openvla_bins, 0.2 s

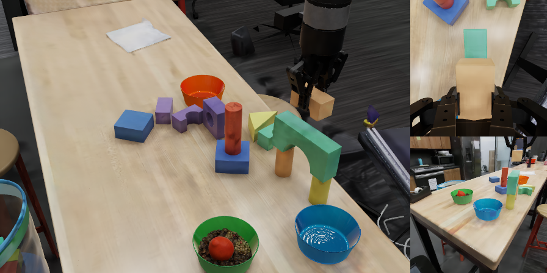R 204 -73 933, -1 80 60, 83 -34 45, 29. Camera 729, 0 -80 -60

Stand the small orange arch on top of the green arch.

128 128 128 128 128 128 1
